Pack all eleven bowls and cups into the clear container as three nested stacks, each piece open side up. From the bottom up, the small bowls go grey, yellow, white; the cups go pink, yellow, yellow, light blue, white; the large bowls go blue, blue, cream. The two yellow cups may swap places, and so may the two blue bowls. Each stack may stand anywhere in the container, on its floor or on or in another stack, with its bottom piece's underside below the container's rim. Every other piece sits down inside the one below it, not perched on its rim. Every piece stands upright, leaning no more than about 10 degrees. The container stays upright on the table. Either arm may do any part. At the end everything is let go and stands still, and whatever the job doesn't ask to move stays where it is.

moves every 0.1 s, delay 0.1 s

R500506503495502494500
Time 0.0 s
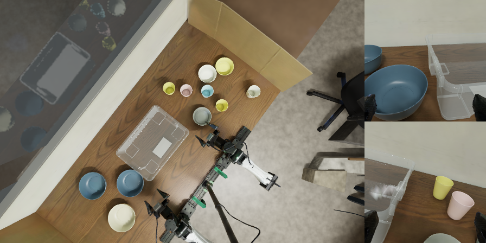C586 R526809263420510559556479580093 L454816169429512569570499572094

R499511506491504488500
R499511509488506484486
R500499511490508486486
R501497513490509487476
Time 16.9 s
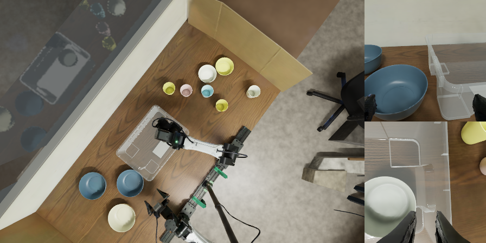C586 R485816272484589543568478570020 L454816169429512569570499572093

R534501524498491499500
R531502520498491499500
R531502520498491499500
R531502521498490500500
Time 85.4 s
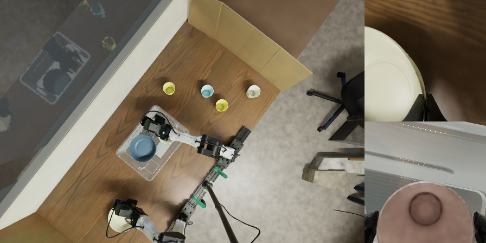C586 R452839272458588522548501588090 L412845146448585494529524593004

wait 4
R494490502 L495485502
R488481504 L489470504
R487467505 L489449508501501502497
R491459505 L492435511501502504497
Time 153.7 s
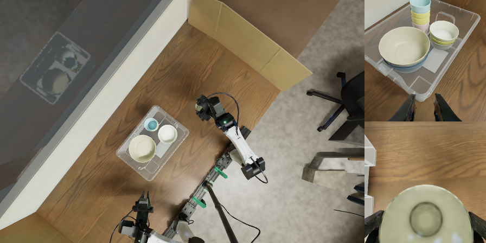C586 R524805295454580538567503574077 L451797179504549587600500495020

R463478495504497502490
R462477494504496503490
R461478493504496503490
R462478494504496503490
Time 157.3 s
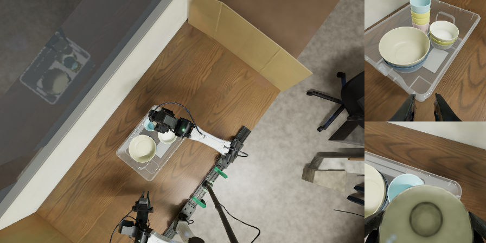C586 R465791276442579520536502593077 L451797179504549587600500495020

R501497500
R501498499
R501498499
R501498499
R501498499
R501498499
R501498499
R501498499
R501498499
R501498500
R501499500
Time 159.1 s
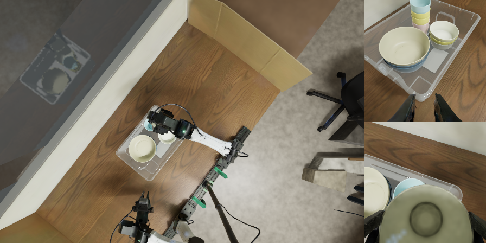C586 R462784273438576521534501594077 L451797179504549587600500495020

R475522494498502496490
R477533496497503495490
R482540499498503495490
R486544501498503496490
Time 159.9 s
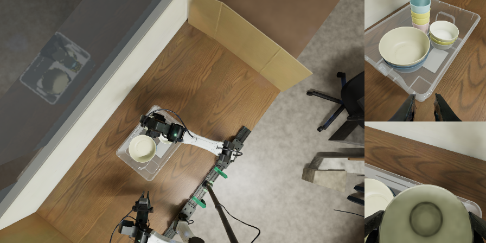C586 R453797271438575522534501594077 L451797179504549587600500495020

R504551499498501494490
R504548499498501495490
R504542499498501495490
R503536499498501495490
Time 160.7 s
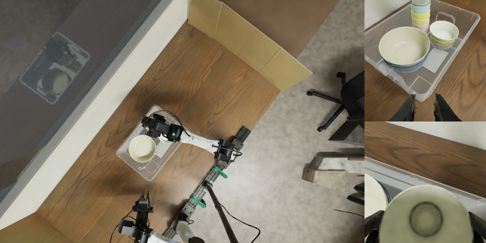C586 R452808271438575522534501594077 L451797179504549587600500495020

R499525501498501495514
R499525501498501495514
R499525501498501495509
R499525501498501494500
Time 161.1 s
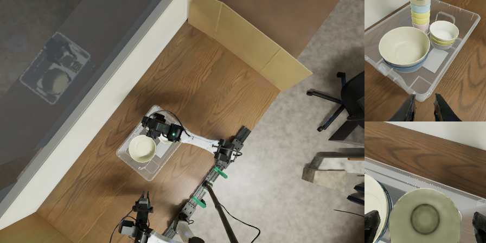C586 R452809271438575522534501594090 L451797179504549587600500495020

R500522500498501495500
R501513500499501497500
R494493502
R486479505
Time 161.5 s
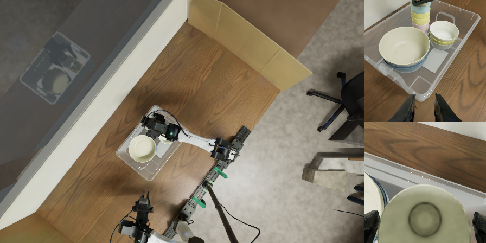C586 R452814271442579521535501594090 L451797179504549587600500495020

R491461503
R502447500501500503500
R518451494501500504500
R527454491501500505500
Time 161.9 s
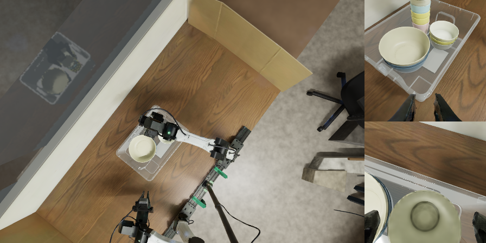C586 R452807271446581520536501593090 L451797179504549587600500495020

R524461491502500506500
R531469489501500504500
R535480488
R528486490
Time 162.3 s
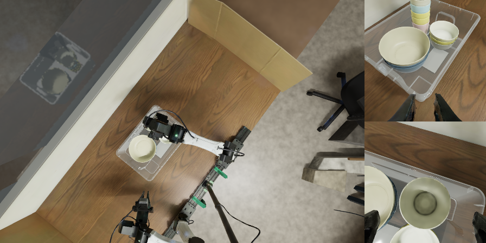C586 R460799268443579521536501593090 L451797179504549587600500495020

R527484491
R527484491
R527486491
R525485492
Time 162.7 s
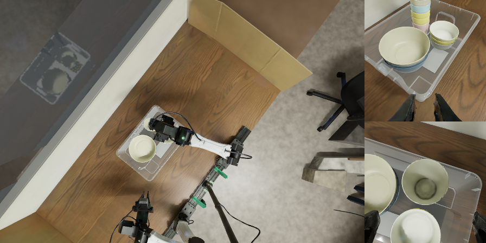C586 R467796266443579521536501593090 L451797179504549587600500495020

R522487493
R520490493
R518492494
R517492495
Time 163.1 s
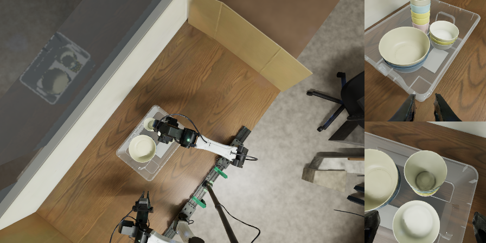C586 R472794264442579521536501593090 L451797179504549587600500495020

R516492495
R515491495
R515492495
R513493496
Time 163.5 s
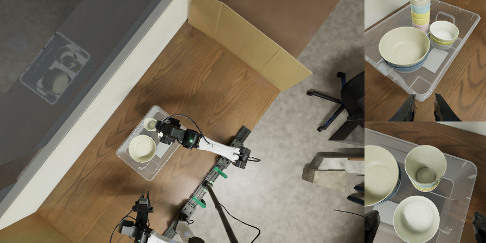C586 R474793263442579521536501593090 L451797179504549587600500495020

R511494497
R509494497
R508495497
R508494498
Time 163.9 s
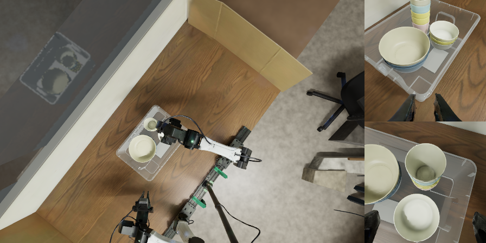C586 R475793263442579521536501593090 L451797179504549587600500495020

R508494498
R506494498
R503496498
R501500498
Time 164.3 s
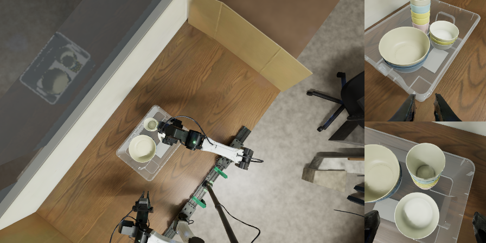C586 R477791262441578521536501593090 L451797179504549587600500495020

R500502499
hold
hold
hold
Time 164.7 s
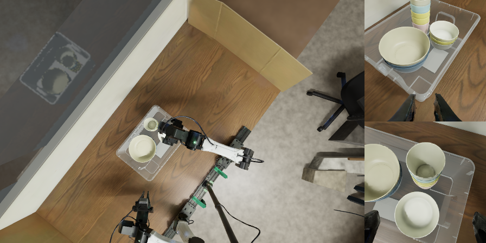C586 R477792262442578521536501593090 L451797179504549587600500495020

hold
hold
hold
hold
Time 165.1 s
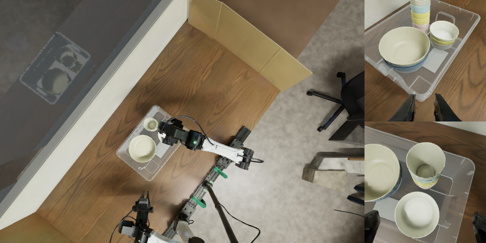C586 R477792262442578521536501593090 L451797179504549587600500495020

hold
hold
hold
hold
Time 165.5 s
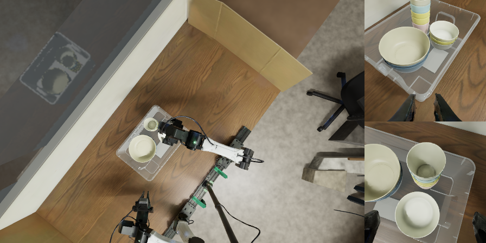C586 R477792262442578521536502593090 L451797179504549587600500495020

hold
hold
hold
hold
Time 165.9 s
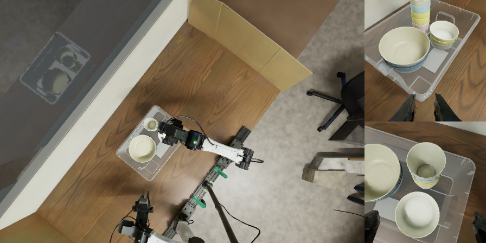C586 R477792262442578521536502593090 L451797179504549587600500495020

done
